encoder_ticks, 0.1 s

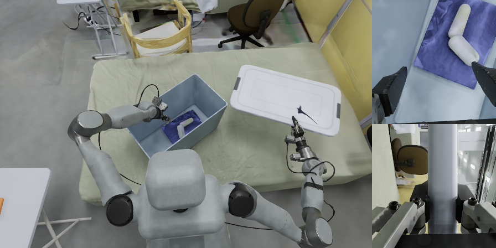R joints -112 35 68 81 -31 29 22, 431 -659 388, 100 -2 0, 0 0 100, 22. L joints 136 66 -74 -86 -124 28 -10, 587 67 249, 29 -23 -93, -58 -81 2, 74. Camera -127 -26 1530, 46 -3 -89, -9 -100 -2
770,2451,2824,2972,1692,2376,2301,22,3595,2794,1208,1067,635,2361,1932,74

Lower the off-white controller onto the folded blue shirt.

770,2451,2824,2972,1692,2376,2301,0,3494,2718,1245,991,651,2391,1968,74
